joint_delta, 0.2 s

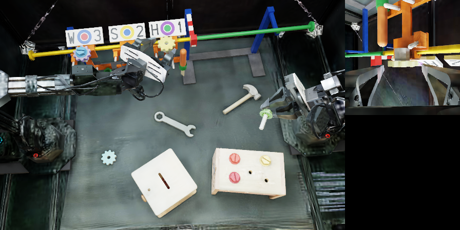R joints 5 -64 51 1 49 -62, -19 -244 270, -8 79 -60, -42 -57 -70, 25. L joints 6 -5 20 69 45 94, 196 30 292, 73 -54 -42, 60 80 1, 62. Camera -309 23 1003, 37 -1 -93, -6 -100 -2

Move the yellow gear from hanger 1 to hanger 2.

R507515505496499513475 L511517488504488497501
